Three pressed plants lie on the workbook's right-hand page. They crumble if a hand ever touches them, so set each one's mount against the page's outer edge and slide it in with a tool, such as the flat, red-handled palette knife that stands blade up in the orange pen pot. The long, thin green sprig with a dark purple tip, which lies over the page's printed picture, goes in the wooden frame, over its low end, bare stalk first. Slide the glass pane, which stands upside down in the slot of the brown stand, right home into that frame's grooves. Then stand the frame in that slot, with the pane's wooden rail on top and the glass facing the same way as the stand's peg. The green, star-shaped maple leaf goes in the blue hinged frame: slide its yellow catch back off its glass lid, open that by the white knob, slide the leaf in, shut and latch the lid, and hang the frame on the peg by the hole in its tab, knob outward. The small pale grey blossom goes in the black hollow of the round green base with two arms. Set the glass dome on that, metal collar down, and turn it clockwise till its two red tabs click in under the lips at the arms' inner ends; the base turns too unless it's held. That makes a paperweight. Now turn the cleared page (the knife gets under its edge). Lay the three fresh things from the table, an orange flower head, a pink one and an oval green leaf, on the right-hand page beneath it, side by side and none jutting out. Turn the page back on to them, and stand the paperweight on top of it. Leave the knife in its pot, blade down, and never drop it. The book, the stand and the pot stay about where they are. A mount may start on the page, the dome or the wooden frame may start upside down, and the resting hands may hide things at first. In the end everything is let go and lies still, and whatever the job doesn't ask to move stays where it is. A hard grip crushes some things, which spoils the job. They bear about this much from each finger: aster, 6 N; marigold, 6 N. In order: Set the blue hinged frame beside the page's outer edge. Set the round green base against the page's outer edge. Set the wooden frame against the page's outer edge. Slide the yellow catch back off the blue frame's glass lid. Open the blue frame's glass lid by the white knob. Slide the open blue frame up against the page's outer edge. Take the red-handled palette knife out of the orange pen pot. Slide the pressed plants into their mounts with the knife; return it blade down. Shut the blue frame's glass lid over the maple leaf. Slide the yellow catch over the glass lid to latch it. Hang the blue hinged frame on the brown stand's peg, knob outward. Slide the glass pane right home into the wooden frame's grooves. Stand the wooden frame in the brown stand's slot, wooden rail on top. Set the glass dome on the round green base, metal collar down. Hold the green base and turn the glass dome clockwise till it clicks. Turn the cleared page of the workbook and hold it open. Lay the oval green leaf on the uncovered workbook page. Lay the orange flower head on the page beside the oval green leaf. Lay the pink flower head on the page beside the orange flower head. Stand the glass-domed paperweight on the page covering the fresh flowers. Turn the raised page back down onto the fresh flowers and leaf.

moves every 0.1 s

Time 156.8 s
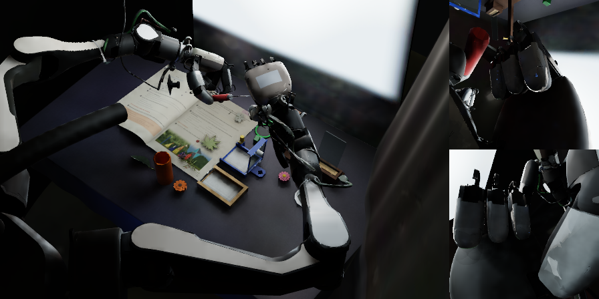C551 R516707455445571544512559420038 L494730476548516414580533550016

R523523478490507495500 L494508516512497500490
R523524477490507495500 L494508517513497500490
R521522478490507495500 L494508515512497501490
R521523477490507494500 L494508515511497501490
R521523477490507495500 L494510517513497501490
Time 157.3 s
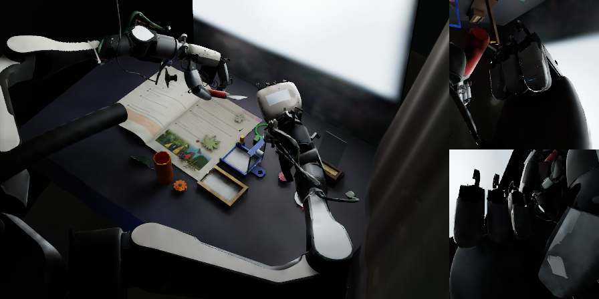C551 R525718445457582537508545411038 L492733484551535421578520559016

R519523478490506496500 L494509516512497502490
R520523478490506495500 L494508515511496503490
R521524477490507494500 L494509517513497503490
R519522478490507495500 L495509516512497503490
R519523477490506496500 L495509515511496504490
